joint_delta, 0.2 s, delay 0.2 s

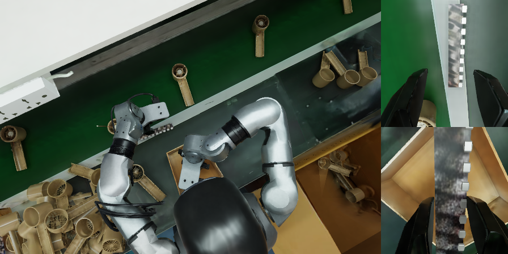R joints -103 -44 80 -35 25 44 67, 164 -11 102, -19 11 -98, 64 77 -4, 29. L joints -101 33 -89 38 -27 28 -72, 350 56 76, -4 -20 -98, -99 13 1, 45. Camera 123 24 819, 21 -11 -97, -44 -90 1

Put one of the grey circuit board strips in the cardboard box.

R509513508508486499480471 L500500500500500500500499
